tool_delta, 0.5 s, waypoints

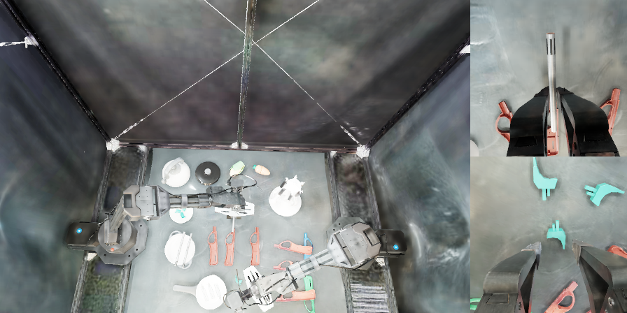R 117 1224 28, -2 100 -1, -46 0 89, 33. L 32 1214 298, 1 100 0, 100 -1 -7, 6. Camera 1264, 3 91 42, 100 -3 0

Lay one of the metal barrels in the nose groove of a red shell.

R497499521501497499500 L506500533502500501494
